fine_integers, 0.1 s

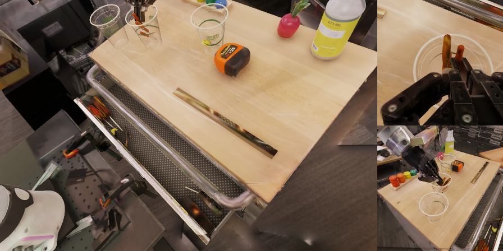R 548 171 102, -60 -30 -74, -45 89 0, 9. Camera 320 -372 451, 20 46 -86, 71 -68 -20
54770,17093,10214,5631,-23533,2140,864

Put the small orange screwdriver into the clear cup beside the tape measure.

54743,17120,10219,5660,-23521,2130,4
